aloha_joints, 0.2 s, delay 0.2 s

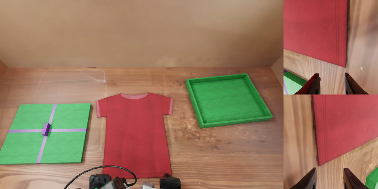R joints 76 68 28 -38 37 -21, 147 -90 64, 61 1 -79, 79 2 61, 29. L joints -61 54 27 -48 -25 33, 145 142 72, 48 0 -88, -88 -2 -48, 29. Camera 62 5 783, 55 0 -83, -1 -100 0
[-1.064, 0.948, 0.463, -0.833, -0.432, 0.574, 0.30, 1.327, 1.184, 0.494, -0.658, 0.637, -0.363, 0.30]

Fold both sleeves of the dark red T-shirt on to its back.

[-1.076, 0.939, 0.488, -0.868, -0.436, 0.560, 0.31, 1.341, 1.168, 0.518, -0.703, 0.649, -0.345, 0.31]
